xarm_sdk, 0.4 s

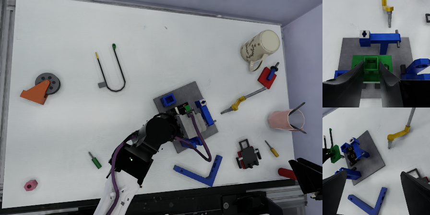R 198 -297 267, 91 19 -38, -3 -86 -50, 82. L 334 -17 157, 38 -90 -23, -92 -39 1, 22. Camera 297 199 700, 12 -23 -97, -2 -97 23
right.set_servo_cartesian([197.8, -296.6, 267.2, -127.0, -51.1, -48.1])
right.set_gripper_position(849)
left.set_servo_cartesian([333.6, -17.0, 157.0, 176.8, -76.9, -64.1])
left.set_gripper_position(227)

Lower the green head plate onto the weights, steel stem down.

right.set_servo_cartesian([197.8, -296.5, 267.4, -127.0, -51.1, -48.0])
right.set_gripper_position(850)
left.set_servo_cartesian([338.5, -12.3, 156.2, 177.3, -76.3, -63.3])
left.set_gripper_position(0)
